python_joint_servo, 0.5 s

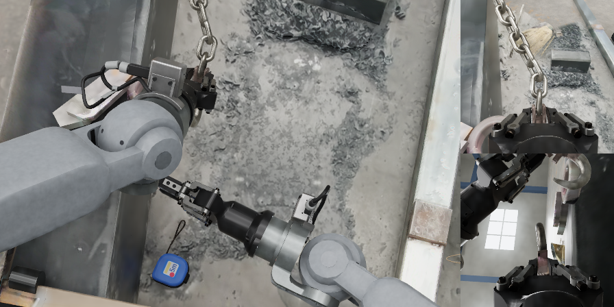R joints -54 65 -13 91 104 -14 -16, 465 97 63, 60 80 2, 7 -2 -100, 16. L joints -21 -58 78 -93 -107 13 -37, 623 -4 66, 65 -31 -70, -43 -90 0, 23. Camera 126 34 973, 36 -6 -93, -17 -99 0
right.servo_j([-0.948, 1.129, -0.220, 1.581, 1.808, -0.240, -0.286])
right.gripper.move(0.016)
left.servo_j([-0.367, -1.011, 1.364, -1.620, -1.863, 0.232, -0.647])
left.gripper.move(0.023)

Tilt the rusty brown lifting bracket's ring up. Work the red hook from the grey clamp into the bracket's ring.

right.gripper.move(0.000)
left.servo_j([-0.347, -0.857, 1.357, -1.785, -1.808, 0.236, -0.664])
left.gripper.move(0.000)
